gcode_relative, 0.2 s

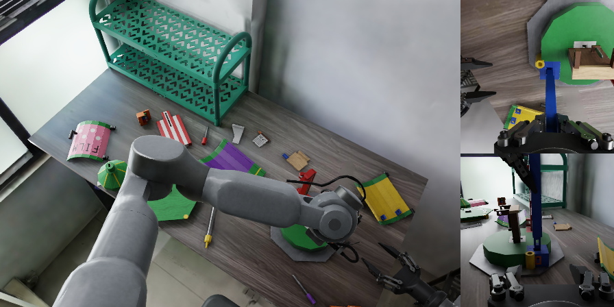R 519 -114 65, 31 92 -26, 95 -32 0, 70. L 540 3 162, 50 -12 -86, 24 97 0, 16. Camera 62 53 1073, 43 28 -86, 54 -84 0

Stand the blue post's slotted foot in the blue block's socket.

T1 G91 G1 X0.0 Y0.0 Z0.0 A0.0 B0.0 C0.0 S70.3
T2 G91 G1 X0.2 Y0.3 Z-5.4 A-0.1 B0.2 C0.0 S0.0
